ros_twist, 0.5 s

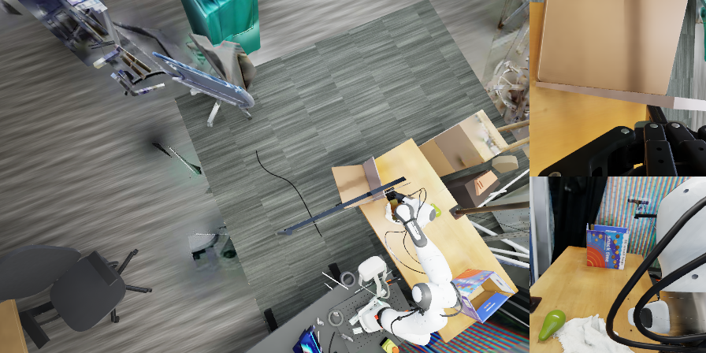R 305 691 175, -19 61 -77, 2 79 62, 0. Camera -487 756 2015, 8 18 -98, 91 -41 0

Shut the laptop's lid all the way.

twist: {linear: {x: -0.098, y: 0.026, z: -0.070}, angular: {x: -0.01, y: 0.01, z: 0.00}}
gripper: {position: 0.000}
